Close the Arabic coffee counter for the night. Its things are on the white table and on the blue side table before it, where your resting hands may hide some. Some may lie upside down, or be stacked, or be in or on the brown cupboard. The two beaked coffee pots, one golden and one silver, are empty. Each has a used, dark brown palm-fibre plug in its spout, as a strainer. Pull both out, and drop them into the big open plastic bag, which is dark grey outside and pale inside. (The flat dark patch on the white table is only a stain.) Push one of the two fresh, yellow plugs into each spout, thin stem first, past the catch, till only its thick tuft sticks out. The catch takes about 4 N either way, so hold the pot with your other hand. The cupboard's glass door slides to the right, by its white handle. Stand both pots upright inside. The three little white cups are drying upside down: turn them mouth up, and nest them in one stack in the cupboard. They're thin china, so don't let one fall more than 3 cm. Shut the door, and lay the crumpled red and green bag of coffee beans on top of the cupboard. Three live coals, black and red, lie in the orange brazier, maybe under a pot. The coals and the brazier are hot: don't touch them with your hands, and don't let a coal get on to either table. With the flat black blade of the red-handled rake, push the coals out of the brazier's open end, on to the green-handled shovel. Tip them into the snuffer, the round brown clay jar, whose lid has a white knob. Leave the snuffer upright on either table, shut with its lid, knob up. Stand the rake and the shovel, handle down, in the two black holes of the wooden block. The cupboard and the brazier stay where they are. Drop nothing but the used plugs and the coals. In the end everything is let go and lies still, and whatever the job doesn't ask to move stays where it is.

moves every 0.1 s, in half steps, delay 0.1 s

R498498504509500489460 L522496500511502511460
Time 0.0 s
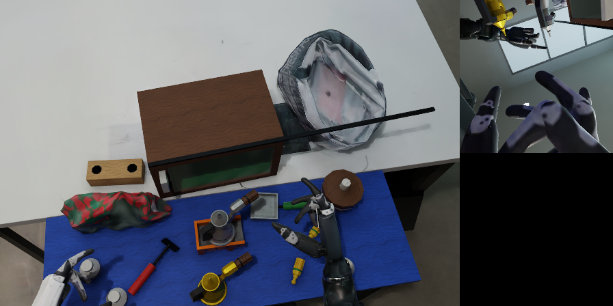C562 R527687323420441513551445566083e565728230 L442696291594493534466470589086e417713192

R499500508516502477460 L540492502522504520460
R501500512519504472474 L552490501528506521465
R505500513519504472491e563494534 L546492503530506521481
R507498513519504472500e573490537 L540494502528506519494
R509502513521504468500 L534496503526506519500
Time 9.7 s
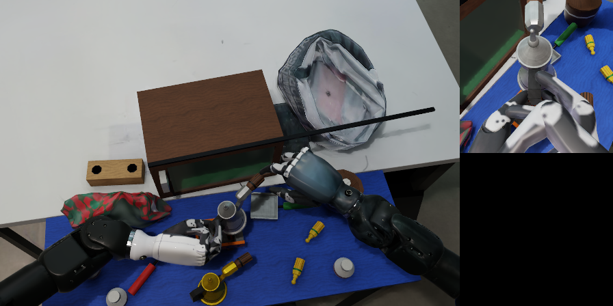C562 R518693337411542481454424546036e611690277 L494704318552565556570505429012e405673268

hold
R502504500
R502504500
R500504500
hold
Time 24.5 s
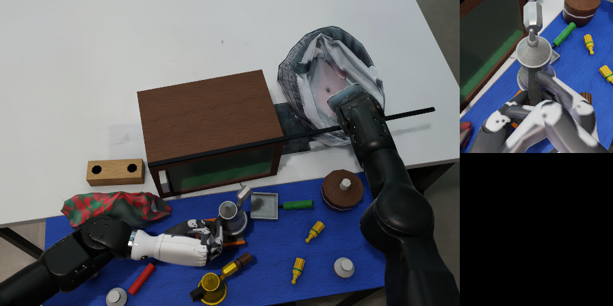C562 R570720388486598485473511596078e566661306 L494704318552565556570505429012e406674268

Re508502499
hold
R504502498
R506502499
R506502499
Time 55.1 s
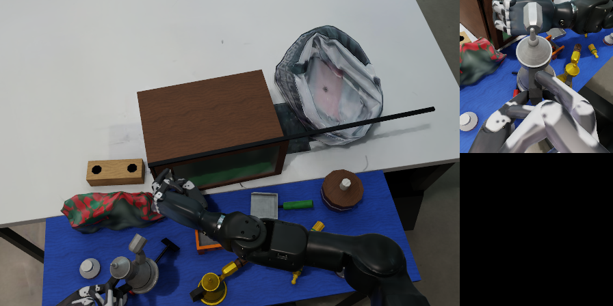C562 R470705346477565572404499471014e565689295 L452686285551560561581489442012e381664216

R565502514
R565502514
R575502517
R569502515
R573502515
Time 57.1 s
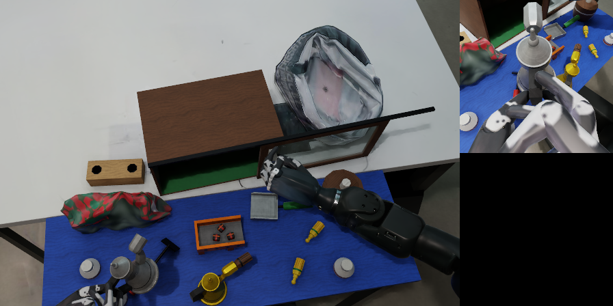C562 R525705358477565572404498470014e607681287 L452686285551560561581489442012e381664216

R526502505
R526502505
R526504505
R526504505
R524502504
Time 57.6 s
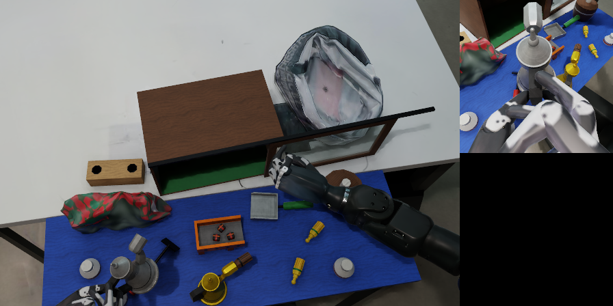C562 R529705359477565572404499471014e610680286 L452686285551560561581489442012e381664216

R518502502
R518502502
R522502504
R518502502
R512502501498502500520e505508492
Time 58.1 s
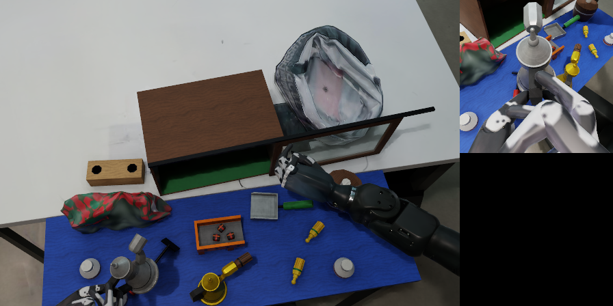C562 R532705360477565572404499471014e611679285 L452686285551560561581489442012e381664216

R508502501498502500520e503508492
R506506499498500500512
R504504498500500498505
hold
hold
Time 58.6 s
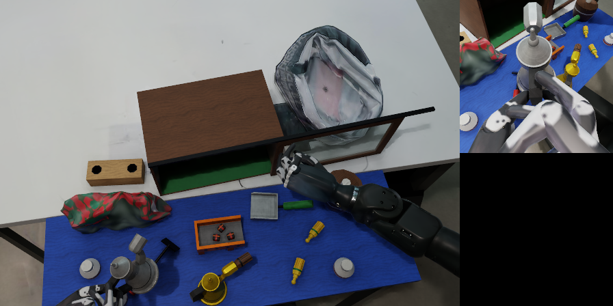C562 R533705360477565572404498471024e612680284 L452686285551560561581489442012e381665216

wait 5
R503488492 L529506507498498500492
R506476482 L557510514
R506474482 L557506510498500498492
R512482483494506499500 L561504510
R514490479490514501500 L569506515498500498492
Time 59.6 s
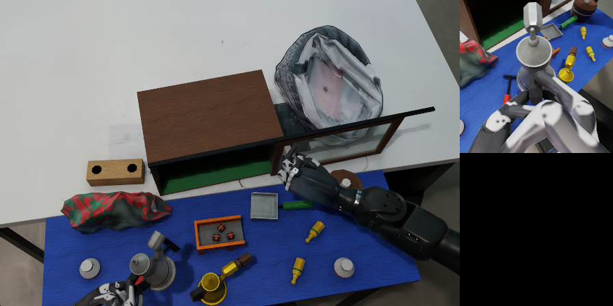C562 R534702357478566572404499472024e614678283 L461688287550562560582488444012e382670220

R515490475490514501500 L575504515496500498492
R515512469486514503511 L577502516
R519530468486518503511 L579502516498500498492
R520542464484518502507 L579504514
R516548459482518502500 L577502512498500496492
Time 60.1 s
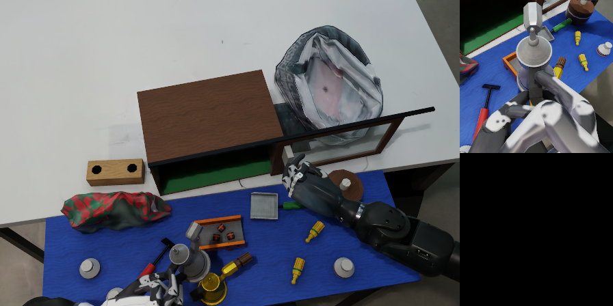C562 R538704351488573567401496487032e618679279 L478690292549565559584486447012e388680231

R516546461482518502500 L569502513
R512542465483514504500 L559500510e527516551
R505528474490508503500 L540498506e514498540
R506524479492508503500 L532496505500502500492
R506520480492510503500 L529498507
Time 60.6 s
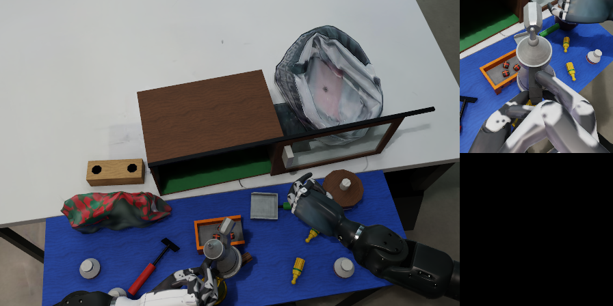C562 R542713344496580560400494500032e620683274 L491692294549565558584484447012e394686241

R504520480492508503500 L530500505
R500516484492506503500 L526500503500500498492
R501514488494506503500 L520500502e506490523
R501512488496504502500 L518500502e504484524
R501510488494504501500 L516498504
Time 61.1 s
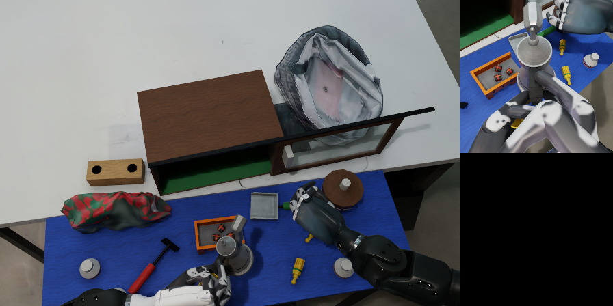C562 R544717340499583555400494507032e620685272 L497693295549565558584483448012e397687246

R501510488494504501500 L516496506
R499508492496504502500 L514498505
R499506494 L508500503
R496502498 Le499492508
R496502498 Le497492506
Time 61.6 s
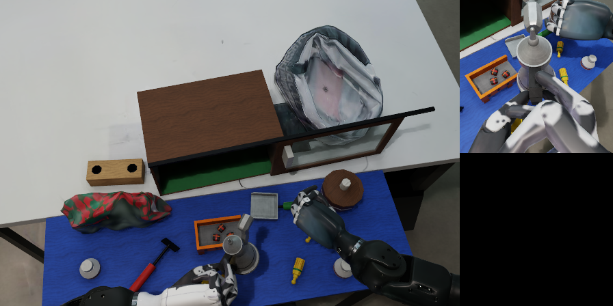C562 R545718339501585553401494511032e620686271 L499693296549565558583483448012e398687249

hold
hold
hold
hold
hold
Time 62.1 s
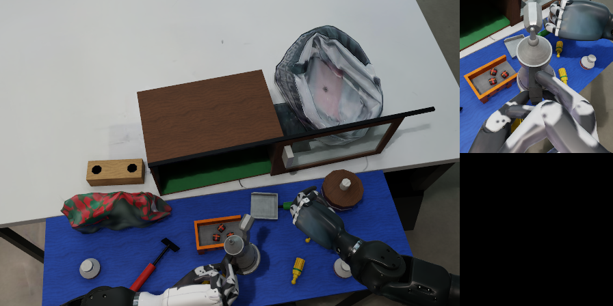C562 R544718338500585553401494510032e620686271 L500692296550565558583483447012e398686250

hold
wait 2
R510518485492512501500
R521538470484522502500
R519552454478524504500
R519554450476524504500
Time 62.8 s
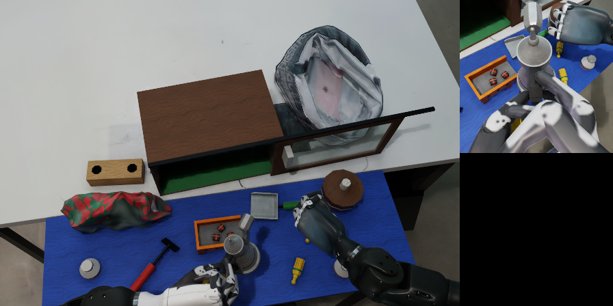C562 R548724334506589545403495524032e620690269 L500692296550565558583483448012e398686250

R516552455477524506500
R514552461479524506500
R506546479488514503500
R499538494
R500530504
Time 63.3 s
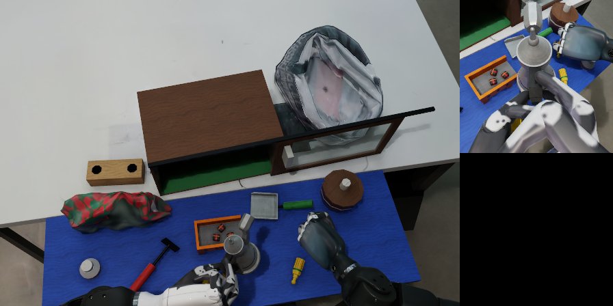C562 R552734327509594532408496539032e618696265 L500692296550565558583483448012e398686250

R499522506
R498512504500498500472
R498504500500498500472
R496498500502498500490e499506492
R498498500502498500492e499506492
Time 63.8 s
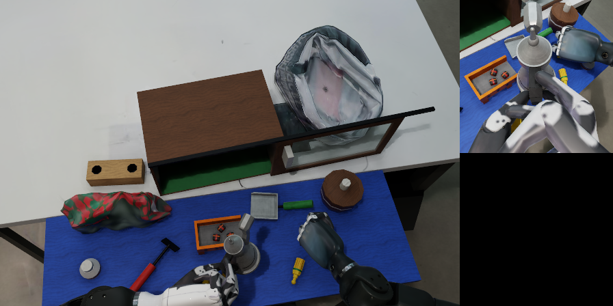C562 R552737328510594531408496540018e617697264 L500692296550565558583483448012e398686250

R496502498500498500492
R496502498500498500492
R498486500
R500472502
R502462502
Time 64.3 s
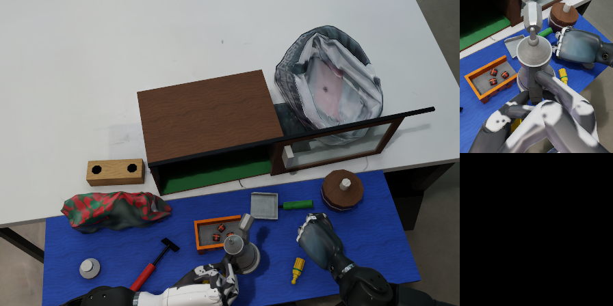C562 R551737328509595531408496539018e617698263 L500692296550565558583483448012e398686250

R505454507
R505466507
R505482507
R506494505
R506496505
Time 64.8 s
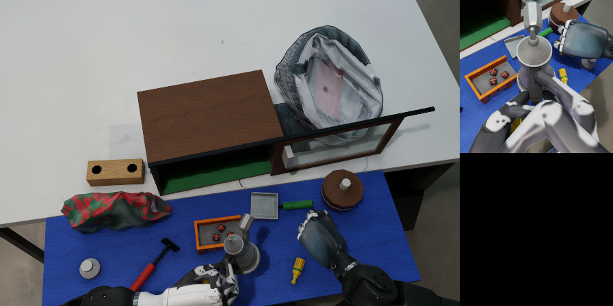C562 R551731328508595532408495539018e618695265 L500692296550565558583483448012e398686250

R506496505
R504498502
hold
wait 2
R488484501509498513490 L530498501497496510492
R478466504518494526490 L560498504494492520492
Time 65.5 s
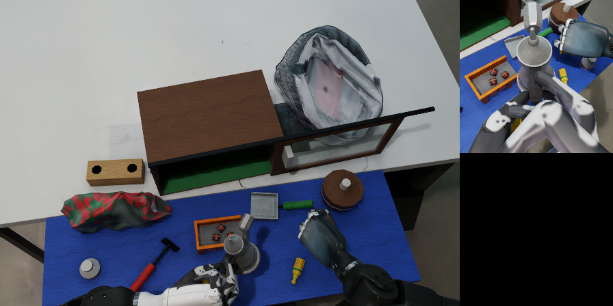C562 R551730328508594533408494539018e618695264 L500693297547566558585484449012e399686251

R484480498512496519490 L555490493497500512492
R490488495510498517490 L531482489502506500492e512470541
R482476500518496524490 L507496495e496464524
R480470500519494530490e491540453 L498500500
R478474498517494530490e485548446 L500500502
